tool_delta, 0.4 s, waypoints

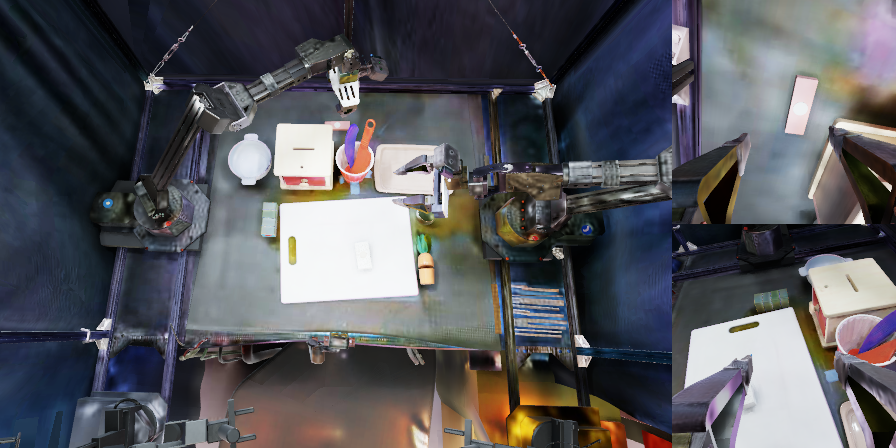R 131 807 305, -92 38 7, 12 11 99, 63. L 5 943 604, 1 100 0, 23 -1 -97, 62. Camera 1036, -1 96 26, 100 1 0

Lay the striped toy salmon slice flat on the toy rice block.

R500500500 L501507551500499499501
